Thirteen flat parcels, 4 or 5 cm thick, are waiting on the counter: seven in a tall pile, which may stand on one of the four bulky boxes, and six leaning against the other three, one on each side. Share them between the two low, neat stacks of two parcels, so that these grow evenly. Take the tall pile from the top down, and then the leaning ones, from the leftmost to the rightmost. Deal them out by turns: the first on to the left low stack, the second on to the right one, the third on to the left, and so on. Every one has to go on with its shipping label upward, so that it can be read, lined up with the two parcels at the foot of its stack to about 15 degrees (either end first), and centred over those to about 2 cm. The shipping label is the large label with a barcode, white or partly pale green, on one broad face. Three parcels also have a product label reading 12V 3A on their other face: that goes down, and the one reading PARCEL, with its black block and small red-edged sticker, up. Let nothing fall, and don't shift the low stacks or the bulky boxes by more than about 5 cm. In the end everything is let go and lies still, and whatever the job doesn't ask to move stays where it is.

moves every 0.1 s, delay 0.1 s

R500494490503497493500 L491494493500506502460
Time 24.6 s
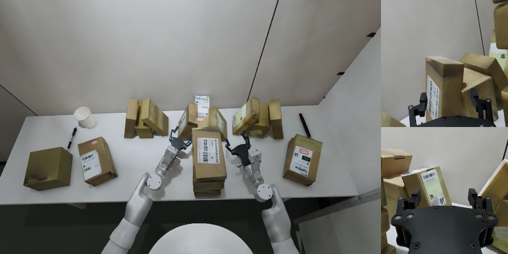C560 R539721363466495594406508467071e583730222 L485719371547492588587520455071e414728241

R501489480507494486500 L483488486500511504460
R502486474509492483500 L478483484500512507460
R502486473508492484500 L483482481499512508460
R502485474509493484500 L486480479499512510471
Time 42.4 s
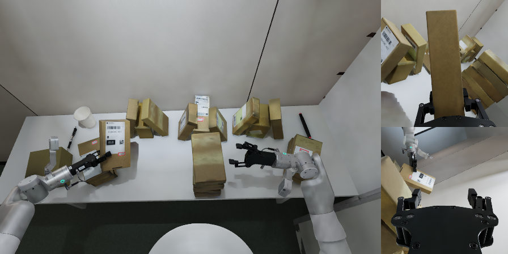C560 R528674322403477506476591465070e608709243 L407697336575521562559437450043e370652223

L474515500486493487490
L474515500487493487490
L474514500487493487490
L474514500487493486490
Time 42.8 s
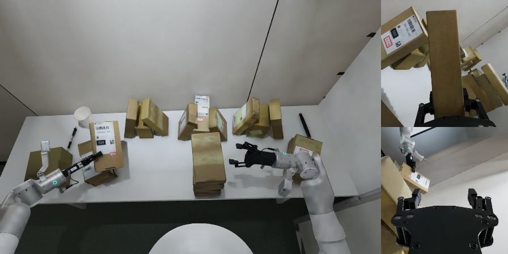C560 R528674322403477506476591465070e607709243 L397702337573520565549418470043e370655225

Re496505500 L474514500487493486490
Re496505500 L474514500487493486490
L474514500487493486490
L476513500489494487490
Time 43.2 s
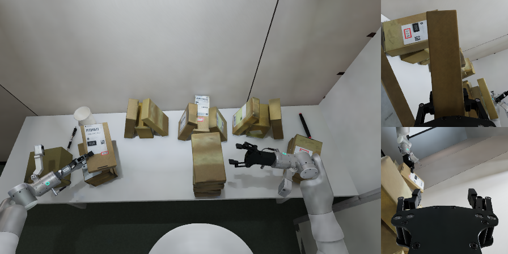C560 R528674322403477506476590465070e606710243 L386707338570518569533406490043e370660227

L480511500491495489490
L484509500492496491490
L491505500496497495490
L492502501497498496490
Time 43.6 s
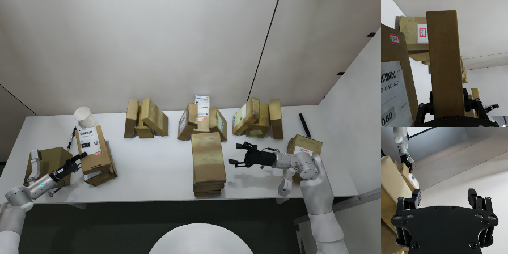C560 R528674322403477506476591465070e606710243 L380710338568517571522402502043e370664229

L492504500496498495490
L492503501497498495490
L493501500497498496490
L492501500497498496490
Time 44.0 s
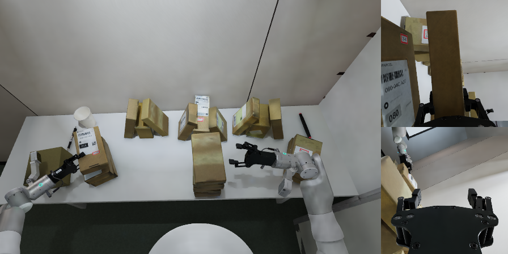C560 R528674322403477506476591465070e606710243 L377712338567517572516402508043e370666230

L492501500498498496490
L493501501498498496490
L496500501
hold
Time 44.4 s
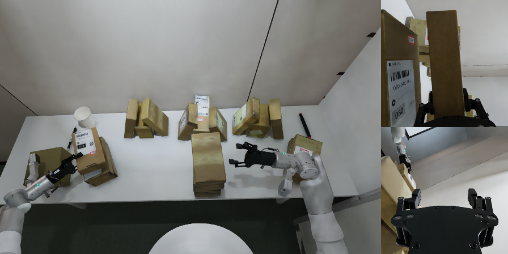C560 R528674322403477506476591465070e606710243 L375714338566517573511401512043e370668230

L500498500
L500498500
L500498500
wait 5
R506510495502507498500 L498510499
R512519491505515495500 L495520499500502500490
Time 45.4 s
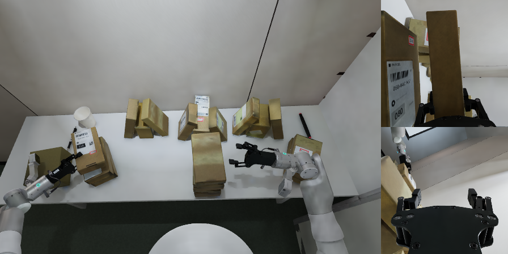C560 R528675321403478510476591467070e606711239 L375714338566516573511401511043e370670231

R516525488506517493500 L496523500
R517524488506516493500 L498517503
R516523488507516493500 L499511501
R516523487507515493500e476520455 L499509500
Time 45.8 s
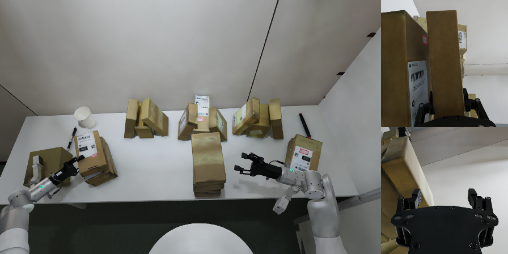C560 R535685317406487532481596482070e603717222 L374721338568516572511401511043e371674233

R516522486507514492500 L499504500497499503514
R516522486508514490500 L501501501493499506512
R515521486508514489500 L502498499489501510522
R516521486508513489500 L503498498487501512514
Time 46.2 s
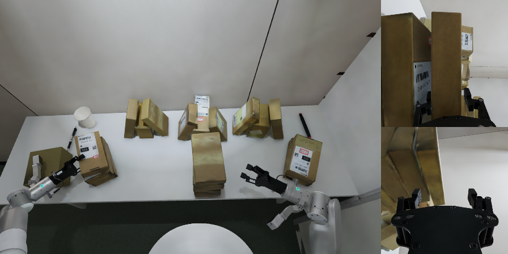C560 R540694312412495547491599494070e594722208 L373722338565525571517403519054e371672232

R510511491505507494500 L498496492493501508509
R503502497e500497491 L494500485498501503500
Re508495496 L489506479
L487508475
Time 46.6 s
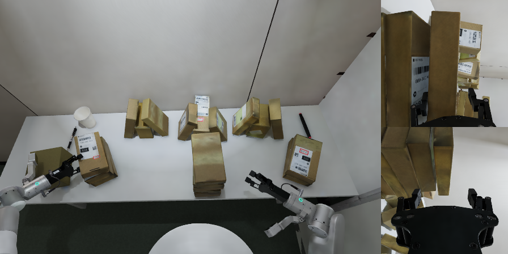C560 R543697309416498555498600500070e587724200 L371720334564535569525406525065e370665229

L485498477500500499500
L483489479502500497500
L495482482506504503460
Re508495497 L508479484508509509460
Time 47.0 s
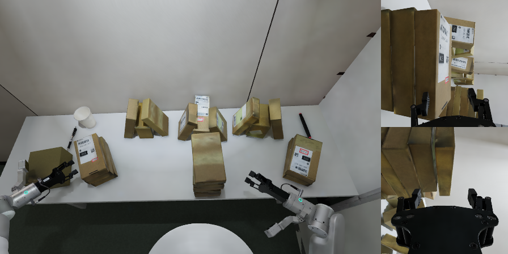C560 R543698309416498554498600500070e588724200 L367714327565530569525405518054e370660227

Re509494496 L510488490504507507460
L512489493505507507465
L519485492509510510477
L523482492511511511492
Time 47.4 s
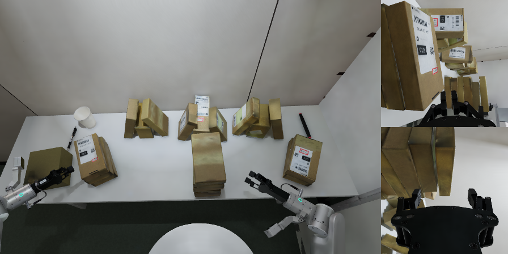C560 R543698309416499554498600500070e590722199 L373706323570531564537407503000e370653224

L525485493510511511500
Re510493496 L527488495510511512500
Re511492496 L528489496511511512500
L529490496511512511500
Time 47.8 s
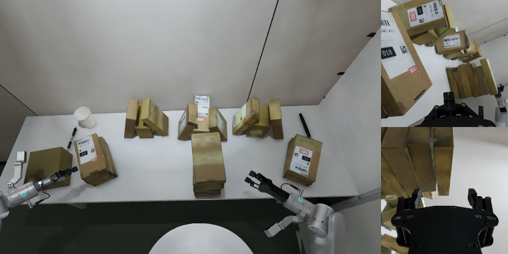C560 R543698309416499554498600500070e591721199 L383700321575532558551416482000e372647220

L529491497511512511500
L529492498512511511500
L529493498513511511500e501501491
Re510492497 L530495497512511510500e500504491
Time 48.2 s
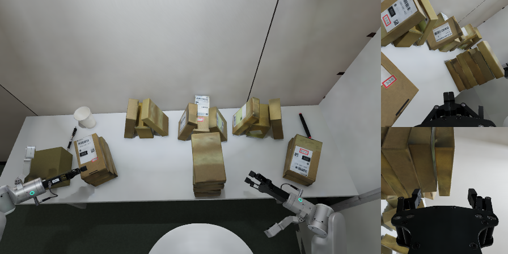C560 R543697309416498554498600500070e592720198 L395696320578535552558430459000e372645217

Re510492496 L530495498512511509500
L530497497513511510500
L529498497513511510500
L530498496513512509500
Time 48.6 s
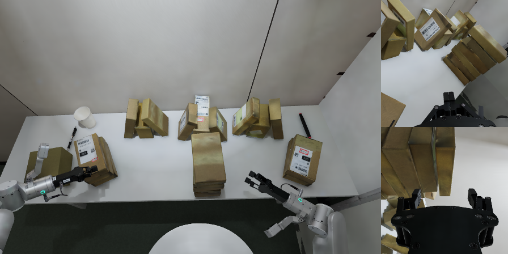C560 R543698309416499554498600500070e595719198 L407694319581536546558448438000e373645215

L530498496513512509500
Re510491497 L530499497513511509500
Re511490497 L531500496513511508500
L531500495514512508500
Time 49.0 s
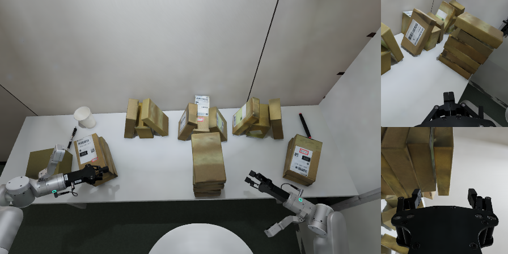C560 R543698309416499554498600500070e596718197 L419693317584538539552468421000e372646215

L531501496514512507500
L531501496514512507500
L532501495514512507500
Re510491497 L533500495514512506500
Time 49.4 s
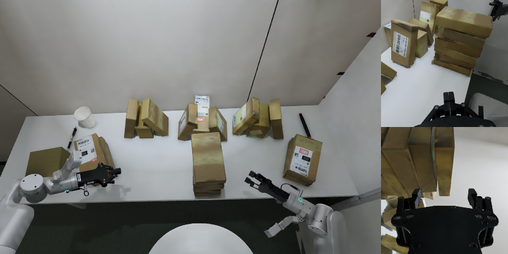C560 R543697309416498554498600500070e597717197 L431693315586540533539491409000e372648216

Re511490497 L533501494514512506500
L534502494515512506500
L535501494515512505500
L536501494514513504500
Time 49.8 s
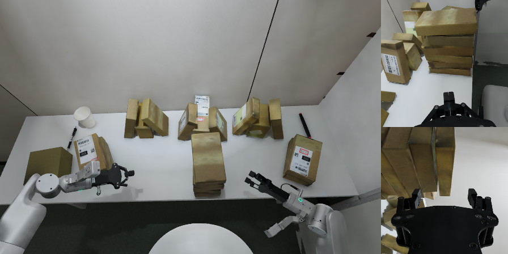C560 R543698309416499554498600500070e599715197 L444694312587541527523514404000e371651218

L536501494515513504500
Re509491498 L538501494515512504500
Re510490498 L538501494515512504500
L524500496509508502500
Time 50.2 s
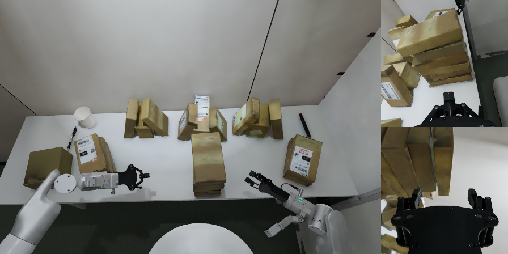C560 R543698309416499554498600500070e601713196 L458694310589542520505535407000e370656223

L524500497508507501500
L531502497512509502500
L527500495509508501500
Re509491498 L526499496509508501500
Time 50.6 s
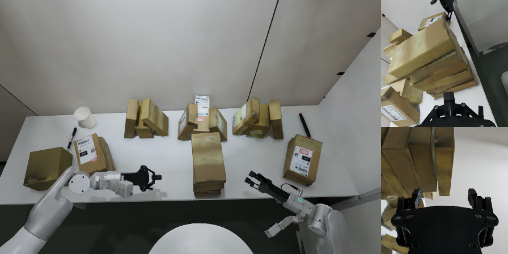C560 R543698309416498554498600500070e602712196 L468695308590541516494546412000e370662229

Re509490498 L528501498510508502500
L529500496509508500500
L524499497508506500500
L519500498506505500500
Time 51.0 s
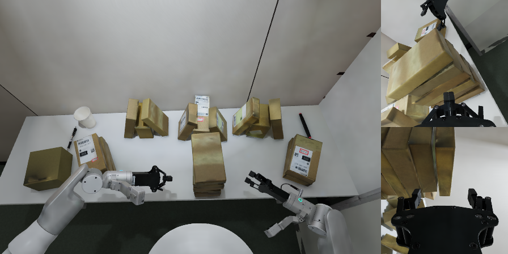C560 R543698309416499554498600500070e604710196 L478695308590541512485557419000e371669235

L516500498505504500500
Re508491499 L513500499504503500500
Re509490499 L510500499503503500500
L509501499503503500500
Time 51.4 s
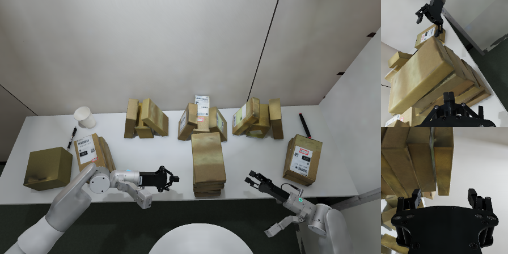C560 R543698309416499554498600500070e605709196 L483695307591541510481562424000e372672239

L508501499503502501500
L508501499502502500500
L509501499502502500500
L506502499
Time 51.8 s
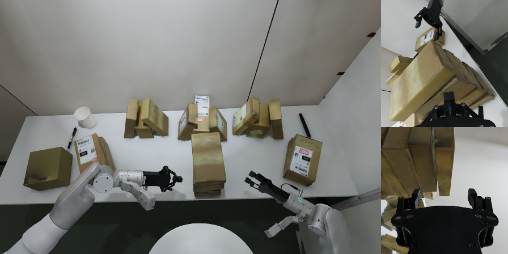C560 R543698309416498554498600500070e606708196 L486695307591541509478564427000e372674241

Re506493499 L503501500
Re506493499 L501502499
L501502499
L501502499
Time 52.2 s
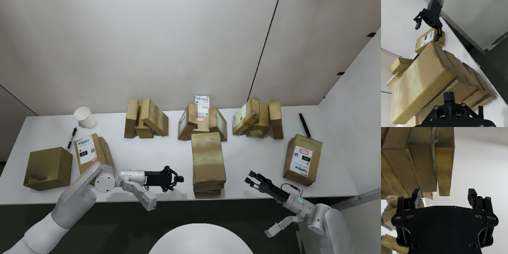C560 R543698309416499554498600500070e607707196 L486695307591541509478565427000e373675242

L501502499
hold
hold
hold
hold
